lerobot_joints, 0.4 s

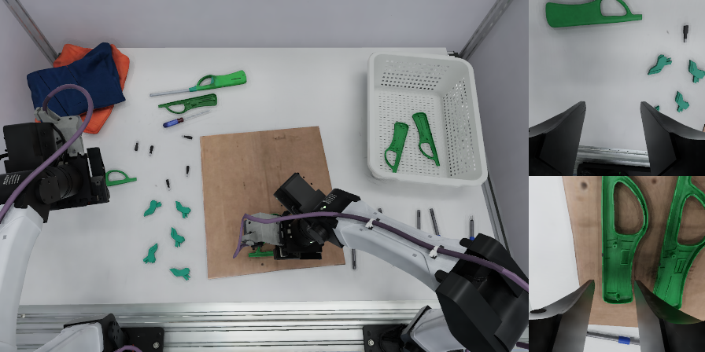R joints 45 96 57 -40 -15 -49, 200 -80 38, -6 31 -95, 100 9 -3, 44. L joints 8 73 61 -49 0 1, 277 347 151, 48 5 -88, 12 -99 1, 54. Camera 10 10 870, 39 -2 -92, -1 -100 1
{"right_j1.pos": 45.0, "right_j2.pos": 96.1, "right_j3.pos": 57.3, "right_j4.pos": -39.9, "right_j5.pos": -15.2, "right_j6.pos": -48.9, "right_grip.pos": 49, "left_j1.pos": 7.9, "left_j2.pos": 72.8, "left_j3.pos": 61.3, "left_j4.pos": -49.2, "left_j5.pos": 0.5, "left_j6.pos": 1.1, "left_grip.pos": 60}

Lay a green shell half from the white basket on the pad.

{"right_j1.pos": 37.9, "right_j2.pos": 92.9, "right_j3.pos": 66.1, "right_j4.pos": -51.3, "right_j5.pos": -13.7, "right_j6.pos": -43.0, "right_grip.pos": 48, "left_j1.pos": 7.9, "left_j2.pos": 72.8, "left_j3.pos": 61.3, "left_j4.pos": -49.1, "left_j5.pos": 0.5, "left_j6.pos": 1.1, "left_grip.pos": 60}
